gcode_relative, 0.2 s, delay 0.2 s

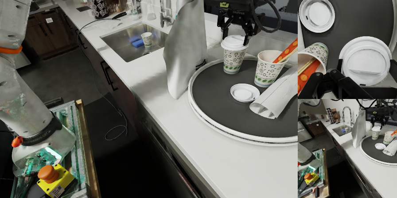R 736 -72 174, 5 2 -100, -22 97 1, 78. Camera 258 -495 473, 20 71 -67, 90 -40 -16

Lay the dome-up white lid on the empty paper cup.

G91 G1 X6.0 Y2.9 Z-1.3 A-0.3 B-0.1 C-0.1 S53.2
